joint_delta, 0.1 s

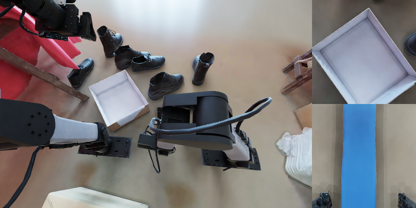R joints 86 128 41 0 23 78, 90 17 15, 41 3 -91, 12 -99 2, 49. L joints 12 77 98 -85 6 10, 272 293 458, 45 -1 -89, 1 -100 2, 94. Camera -77 14 714, 46 7 -89, 9 -100 -3

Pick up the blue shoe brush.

R500500502505504494499
